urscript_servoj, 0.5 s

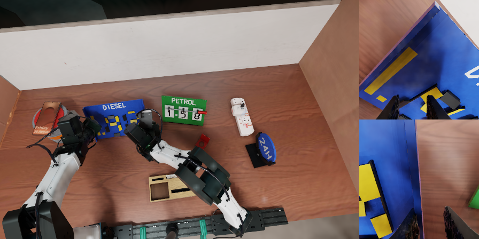R joints 46 124 80 1 36 27, 448 68 80, 84 2 -55, 4 -100 2, 23. L joints 5 90 55 -6 4 -41, 434 295 141, 75 3 -66, 48 -71 51, 22. Camera 49 -50 878, 45 -3 -89, -10 -99 -2
servoj([0.8100, 2.1680, 1.4017, 0.0241, 0.6255, 0.4759]) # right
rq_move(193) # right
servoj([0.0935, 1.5701, 0.9574, -0.1065, 0.0682, -0.7123]) # left
rq_move(197) # left

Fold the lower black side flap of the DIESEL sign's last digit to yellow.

servoj([0.9535, 2.2501, 1.6494, -0.2380, 0.8990, 0.6799]) # right
rq_move(163) # right
servoj([0.1700, 1.5088, 0.8409, 0.0630, 0.1335, -0.2542]) # left
rq_move(198) # left
